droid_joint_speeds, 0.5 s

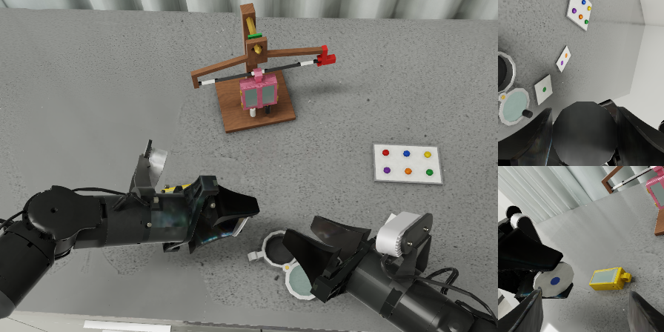R joints 50 54 -24 0 -17 42, 190 -46 175, 60 78 -17, 54 -55 -63, 58. L joints -23 65 -46 -68 49 -4, 215 49 170, 24 -85 -46, 19 -42 89, 44. Camera -1 -5 715, 46 7 -88, 6 -100 -4

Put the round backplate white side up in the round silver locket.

[0.02, 0.51, -0.05, -0.23, -0.73, 0.78, 0.41, 0.23, -0.25, 0.31, -0.32, 0.09, -0.33, 0.61]
